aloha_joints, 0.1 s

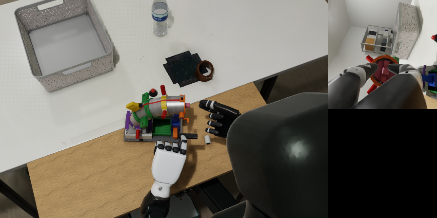R joints -29 -44 38 -35 119 -6 -56, 438 -117 180, 85 52 7, 13 -8 -99, 15, tips -22 58 215, -15 90 209, -21 60 145, -42 70 137, -64 81 133. L joints -6 7 -30 -9 105 2 39, 355 -23 177, 63 -77 -13, 5 -12 99, 11, tips 25 102 182, 18 136 181, 26 99 132, 45 106 120, 66 117 112. Camera -4 184 1107, 44 -18 -88, -38 -93 0
[-0.101, 0.122, -0.529, -0.159, 1.830, 0.037, 0.675, 0.11, 0.025, 0.102, 0.182, 0.018, 0.136, 0.181, 0.026, 0.099, 0.132, 0.045, 0.106, 0.120, 0.066, 0.117, 0.112, -0.502, -0.767, 0.663, -0.612, 2.080, -0.097, -0.975, 0.15, -0.022, 0.058, 0.215, -0.015, 0.090, 0.209, -0.021, 0.060, 0.145, -0.042, 0.070, 0.137, -0.064, 0.081, 0.133]

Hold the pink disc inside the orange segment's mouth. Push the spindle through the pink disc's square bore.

[-0.109, 0.098, -0.524, -0.124, 1.804, 0.044, 0.700, 0.00, 0.025, 0.102, 0.182, 0.018, 0.135, 0.181, 0.026, 0.099, 0.132, 0.045, 0.106, 0.120, 0.066, 0.117, 0.112, -0.502, -0.767, 0.663, -0.612, 2.080, -0.097, -0.975, 0.23, -0.022, 0.058, 0.215, -0.015, 0.090, 0.209, -0.021, 0.060, 0.145, -0.042, 0.070, 0.137, -0.064, 0.081, 0.133]
